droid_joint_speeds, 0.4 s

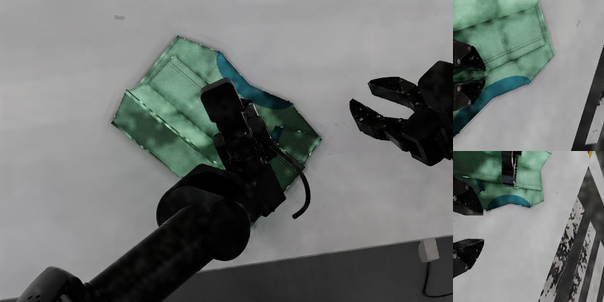R joints 6 -60 16 -113 -48 28 7, 456 -261 144, 63 43 -64, 56 -83 0, 32. L joints -33 1 -69 -62 77 -2 57, 510 -70 28, 67 -1 -74, 20 -96 19, 12. Camera 139 8 1161, 26 -4 -96, -17 -99 0

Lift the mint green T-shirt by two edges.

[0.00, 0.00, 0.00, 0.00, 0.00, 0.00, 0.00, 0.67, 0.00, 0.03, 0.01, -0.08, 0.01, 0.02, 0.06, 1.00]
